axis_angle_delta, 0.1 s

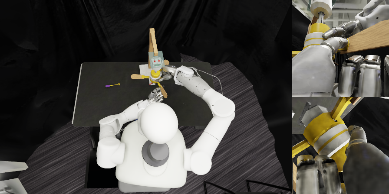R 544 6 261, -20 67 -72, -96 -26 2, 77, tips -52 -59 203, -50 -149 201, -17 -80 100, 3 -81 93, 21 -87 83. L 471 -33 236, 28 -25 93, 40 -85 -35, 5, tips -29 96 191, -30 109 193, -13 80 100, 8 81 93, 26 87 83. Camera 1 43 1275, 35 2 -94, 9 -100 1

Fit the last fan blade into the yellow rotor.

right position: 0.0 0.0 0.0; rotation: -0.13 0.18 0.97 0.1; gripper: 3.3; thumb: 0.0 0.0 0.0
left position: 0.2 0.0 0.0; rotation: 0.82 0.54 0.17 3.2; gripper: 0.0; thumb: 0.0 -0.1 0.0; index: 0.0 0.0 0.0; ring: 0.0 0.0 0.0
